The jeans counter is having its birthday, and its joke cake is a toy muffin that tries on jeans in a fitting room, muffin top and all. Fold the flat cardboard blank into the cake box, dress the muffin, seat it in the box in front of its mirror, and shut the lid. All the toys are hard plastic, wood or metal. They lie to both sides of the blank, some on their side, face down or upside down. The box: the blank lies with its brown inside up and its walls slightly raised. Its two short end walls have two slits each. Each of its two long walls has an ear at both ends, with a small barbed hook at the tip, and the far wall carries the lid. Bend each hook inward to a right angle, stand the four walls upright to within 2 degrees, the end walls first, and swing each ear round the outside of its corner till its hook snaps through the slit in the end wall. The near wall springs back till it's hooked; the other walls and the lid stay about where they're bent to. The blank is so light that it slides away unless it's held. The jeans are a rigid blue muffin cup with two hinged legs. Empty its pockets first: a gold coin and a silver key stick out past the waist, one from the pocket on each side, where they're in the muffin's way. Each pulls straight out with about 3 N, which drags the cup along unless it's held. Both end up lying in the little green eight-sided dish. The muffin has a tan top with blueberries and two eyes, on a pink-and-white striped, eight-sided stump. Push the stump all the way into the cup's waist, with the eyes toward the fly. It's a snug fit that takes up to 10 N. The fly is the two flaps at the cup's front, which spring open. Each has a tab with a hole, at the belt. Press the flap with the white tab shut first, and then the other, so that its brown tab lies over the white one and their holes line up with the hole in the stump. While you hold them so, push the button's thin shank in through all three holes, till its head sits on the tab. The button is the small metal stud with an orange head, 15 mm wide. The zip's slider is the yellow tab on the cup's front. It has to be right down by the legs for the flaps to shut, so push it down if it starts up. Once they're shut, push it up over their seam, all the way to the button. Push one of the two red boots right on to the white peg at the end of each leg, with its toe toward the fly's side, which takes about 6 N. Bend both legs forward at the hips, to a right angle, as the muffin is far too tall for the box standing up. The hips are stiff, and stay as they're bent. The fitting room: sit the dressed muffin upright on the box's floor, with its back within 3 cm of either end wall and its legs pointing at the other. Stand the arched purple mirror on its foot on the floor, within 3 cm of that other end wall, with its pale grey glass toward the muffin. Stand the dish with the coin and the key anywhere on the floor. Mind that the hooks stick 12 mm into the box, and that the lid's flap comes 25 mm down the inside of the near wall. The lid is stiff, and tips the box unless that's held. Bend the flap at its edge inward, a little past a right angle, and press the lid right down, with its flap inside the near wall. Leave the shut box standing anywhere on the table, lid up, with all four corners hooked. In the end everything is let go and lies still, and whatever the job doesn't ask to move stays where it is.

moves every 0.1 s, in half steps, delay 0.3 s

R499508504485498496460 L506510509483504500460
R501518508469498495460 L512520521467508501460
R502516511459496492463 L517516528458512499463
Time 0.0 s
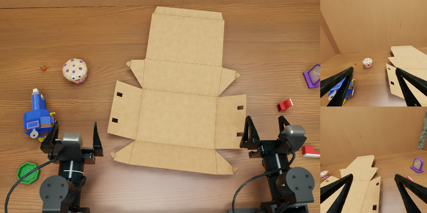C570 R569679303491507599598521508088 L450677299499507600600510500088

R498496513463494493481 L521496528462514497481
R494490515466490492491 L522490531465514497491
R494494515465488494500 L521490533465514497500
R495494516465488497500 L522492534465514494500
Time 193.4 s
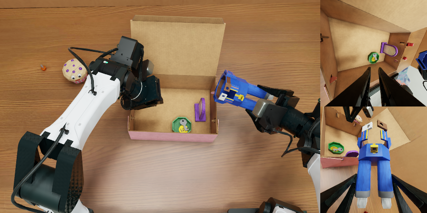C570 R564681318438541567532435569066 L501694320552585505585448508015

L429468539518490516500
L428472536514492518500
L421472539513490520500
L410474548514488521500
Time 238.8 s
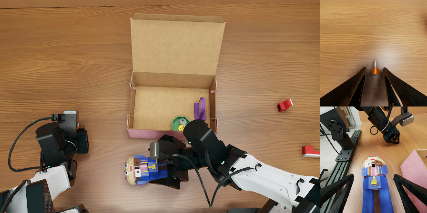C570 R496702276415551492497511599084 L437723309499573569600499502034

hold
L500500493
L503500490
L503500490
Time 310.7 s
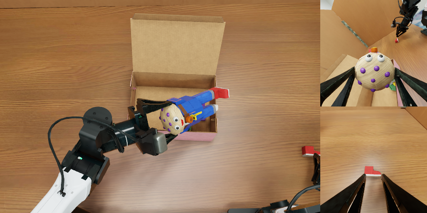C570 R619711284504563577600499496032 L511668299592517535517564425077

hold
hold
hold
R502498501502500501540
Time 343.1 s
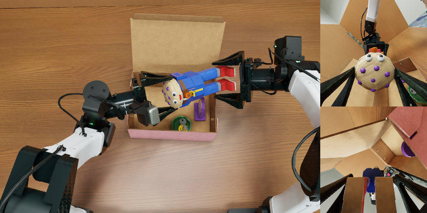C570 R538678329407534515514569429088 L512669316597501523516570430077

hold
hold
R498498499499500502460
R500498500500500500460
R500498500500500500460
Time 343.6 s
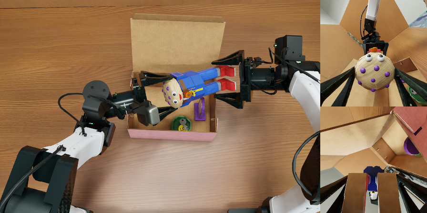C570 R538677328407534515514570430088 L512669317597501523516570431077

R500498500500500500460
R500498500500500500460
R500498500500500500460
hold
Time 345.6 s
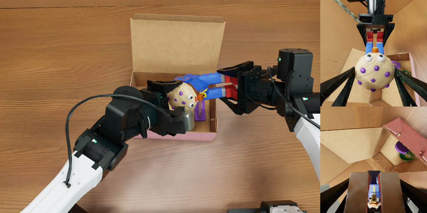C570 R540670322432559545515571431065 L516663311572540556515570430077

R501506496497526480490 L520512513493472522490
R501506496497524480490 L520512513493472522490
R501502496500524480490 L522510514494472521490
R502498501501518486490 L518508516499478514490
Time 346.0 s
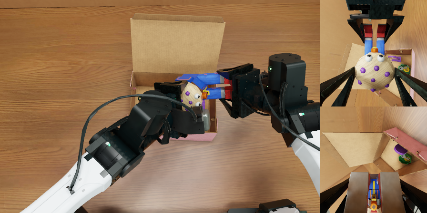C570 R540667320446564555516571432065 L518661310555552565515571431077

R501498506502512491490 L514506515501486508490
R498498506501506496490 L509506514502490504490
R497500508 L508508516502492504490
R497500508 L508508516502492504490
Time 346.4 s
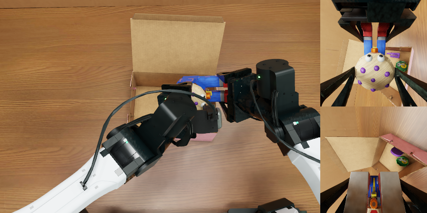C570 R540667319457569559515570430066 L521662309544559568514570430077

R497498508 L508508516502492504490
R494498505 L505508514502492504490
R492498504 L502508514503492502490
R492498501 L500508510502494501490
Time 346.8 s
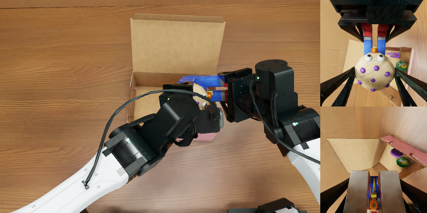C570 R540668319460569560515570430066 L521662310543559568514570430077

R490498500 L500508510
R490498500 L500508510
R490498500 L501508508
R490498500 L500506507
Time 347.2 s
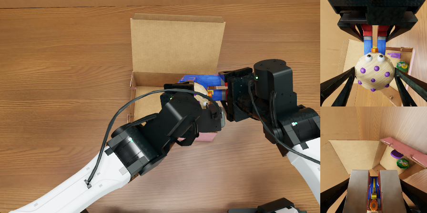C570 R541667320462569561515570430066 L522662310542559569515570431077

R490498497 L500506507
R490498497 L500506507
R490498497 L501506506
R490498497498498506490 L501506506
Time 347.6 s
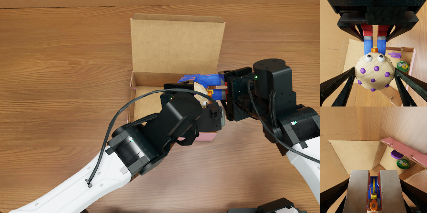C570 R541668320462569561515570430066 L522662310541559569515571431077

R490498497498496506490 L499506504
R490498497498496506490 L499506504
R488498496498496506490 L499506504
R488498496498496506490 L499506504
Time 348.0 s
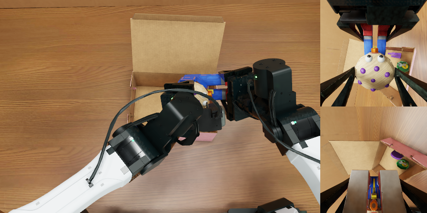C570 R541668320463570561515570430066 L522662311541559570515571431077

R490498497498496506490 L499504504
R490498497498496506490 L499504504
R490498497498496506490 L499506504
R488498496498496506490 L499504504
R490498497498496506490 L499504504
R490498497498496506524 L499504504
R488496496498496506524 L499504504
R491496496499496504519 L499504504
R512500507 L495502496
R520502510502506494500 L496498495
R520502510502506494500 L498498493
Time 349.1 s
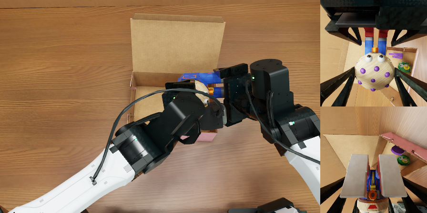C570 R537667318457569558515569429087 L522663312539558571516572432077

R516502509502506494500 L498498493
R514502508502504494500 L498498493
R512502507504504495500 L499496494
R509502504504502495500 L500496493
R506502502 L500496493
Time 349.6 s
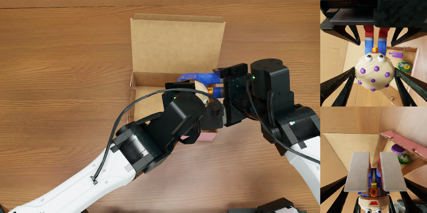C570 R537667318457569558514569429088 L522663312539559571516572432077

L501496496
hold
hold
R508488489
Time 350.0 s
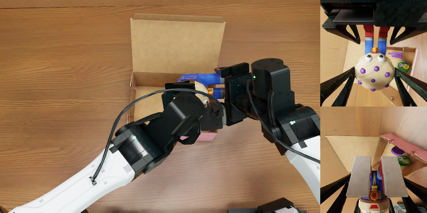C570 R538667319459569559515569430088 L522663311540559570516571432077

R516476475
R522460464 L484512511490502513490
R519444464 L470522520480502523490
R519442467506498505500 L465522534474504528490
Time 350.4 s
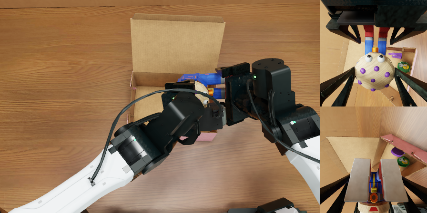C570 R540667318460570559515569429088 L522662311540559570516571432077

R522448467504498505500 L471514549475506526490
R538474479502508504500 L479516544473510522490
R555494493504518505500 L484520538474512518490
R564512501502522504500 L488522533476512515490
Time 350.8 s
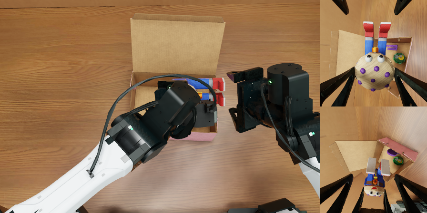C570 R545662313463571560514568428088 L515666312532572562509563423077

R548526496498502493500 L482526534471512516490
R529530494495482484500 L475530536465512517490
R512526491497462478500 L471534543460512513490
R506520495498452476500 L471538543458512509490
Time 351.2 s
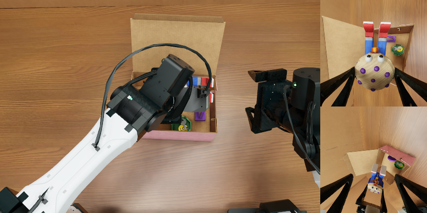C570 R556659313470568567506571430088 L510668317524584550502551414077

R501508498504446475500 L473538540456512505490
R499498502506442475500 L475540536454512501490
R498496499510440477500 L475542536455510497490
R500496500510440480500 L475544536453510493490
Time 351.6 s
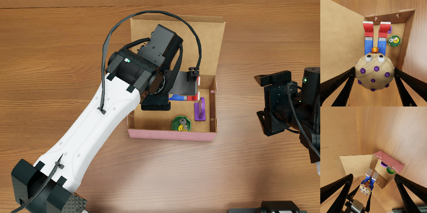C570 R562664312472575560522566429088 L502672323516594530499530405077

R500498500512438481500 L488536523466510492490
R499496502515436484500 L504528511480510490490
R499496502516436485500 L514518498489510492490
R498494503520436487500 L516514492489510492490
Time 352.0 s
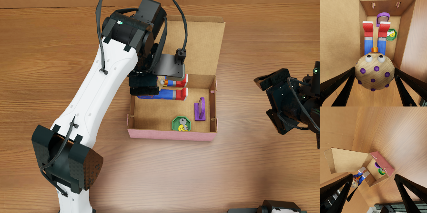C570 R565665312468579553548562438088 L495675329514599508499508400077

R498494503520436490500 L512518491489508494490
R498496503522438491500 L509518492488508496490
R495496504525438494500 L508520493490506497490
R492496504528438496500 L504516498491504498490
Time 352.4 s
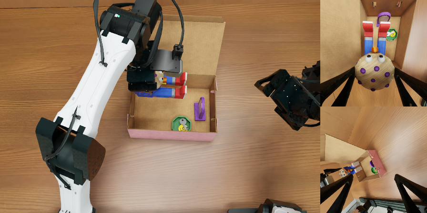C570 R568666312462580546569558456088 L495676330517598506498506400077

R491494506530440497500 L501508498
R488496506531440498500
R486494505533442499500
R485494504533442502500
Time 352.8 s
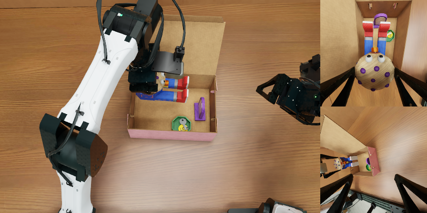C570 R571668312455579542581556481088 L497678329518598501494502400077

R484494505535442503500
R482494507536442505500
R480494507538444506500
R480492507540446507500
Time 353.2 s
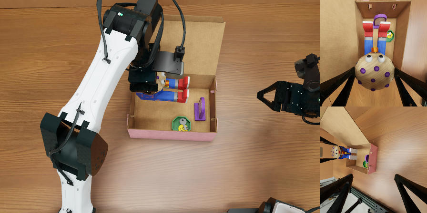C570 R571670313447576538584553510088 L497678330519598500494501400077

R477492508540448510500
R477492508542450511500
R476494509544452511500
R474494508546452512500
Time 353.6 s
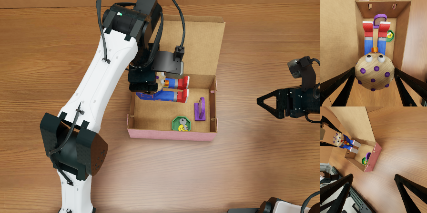C570 R571672313439572534578548539088 L496678330519598500494501400077

R474496505545454513500
R472500504544456515500
R472500504546460515500
R470502503545460516500
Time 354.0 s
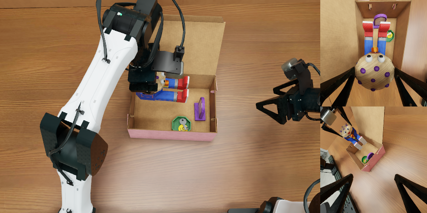C570 R570674314431566531566539565088 L496678330519598500494501400077

R471504499544464518500
R473508500544466518500
R477502498532476517500
R476502499532478517500
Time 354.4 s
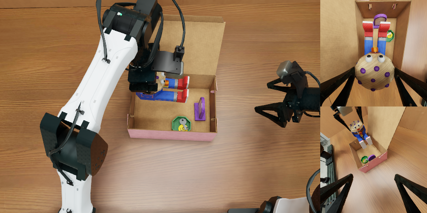C570 R568675315424559528549523584088 L496678330519598500494501400077

R476504499534476518500
R477504498526482519500
R481500496517488518500
R484494495508496516500
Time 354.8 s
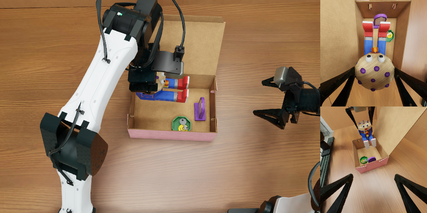C570 R566677316419553527536506593088 L496678330519598500494501400077

R485494496501500516500
R486496495497502518500
R486498495495502516500
R490498497495502514500
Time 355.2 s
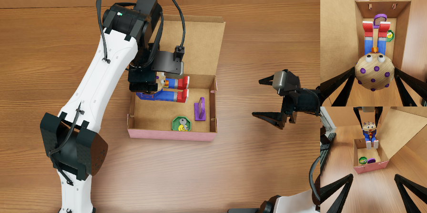C570 R565677316417549526528497596088 L496678330519598500494501400077

R493496500498502509500
R496498499
hold
hold
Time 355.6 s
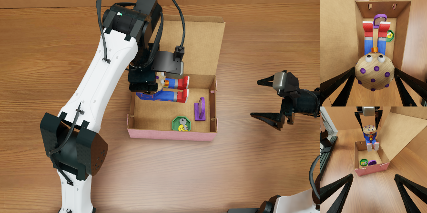C570 R564677315414545526529499596088 L496678330519598500494501400077

hold
hold
hold
hold
